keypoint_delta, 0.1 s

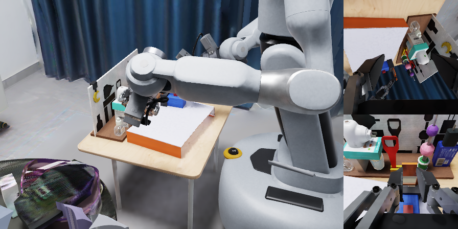R -28 602 1265, -81 51 28, 33 0 94, 21. L -110 543 932, -18 71 68, -93 -36 13, 72. Camera 756, -1 51 86, 100 1 0

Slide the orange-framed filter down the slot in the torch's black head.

R499506500503500509496500489 L500500500496499501505502499
